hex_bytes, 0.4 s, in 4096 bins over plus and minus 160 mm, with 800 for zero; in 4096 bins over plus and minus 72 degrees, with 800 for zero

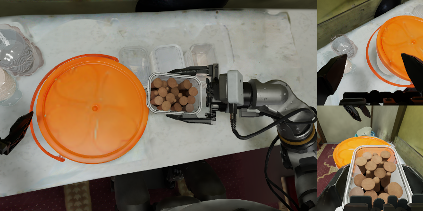R 120 439 103, -97 25 3, 1 -6 100, 71. L -151 425 72, 35 62 71, 90 -2 -43, 82. Camera 704, 21 96 18, 98 -21 0

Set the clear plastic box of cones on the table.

6D75766238867617A52CE800800800800800800000
